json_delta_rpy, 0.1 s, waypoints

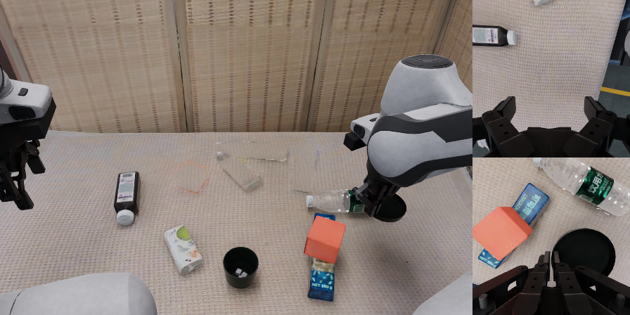R 315 -261 166, 0 -1 -100, 39 -92 1, 4. L 297 392 274, -1 -2 -100, -99 -15 1, 85. Camera -156 42 725, 75 -3 -66, -4 -100 0

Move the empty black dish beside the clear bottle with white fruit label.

{"right": {"position": {"x": -3.4, "y": 29.4, "z": -0.1}, "rotation": {"roll": 1.0, "pitch": 0.1, "yaw": -4.3}, "grip": 0.00}, "left": {"position": {"x": -6.3, "y": 10.5, "z": -5.3}, "rotation": {"roll": 1.1, "pitch": -0.2, "yaw": -0.6}}}
